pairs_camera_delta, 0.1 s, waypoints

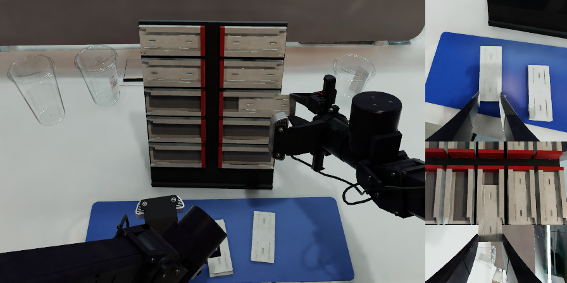R 144 -59 732, -47 -45 76, 0 -86 -51, 38. L -82 198 721, -14 14 98, 98 -12 16, 38. Camera 708, -1 -64 -77

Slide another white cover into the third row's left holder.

R: position x=-8 y=-1 z=+1 rotation rx=+0.0 ry=-0.5 rz=+0.4 grip=+14 | L: position x=-5 y=-19 z=-11 rotation rx=+5.7 ry=+1.0 rz=+10.1 grip=-11
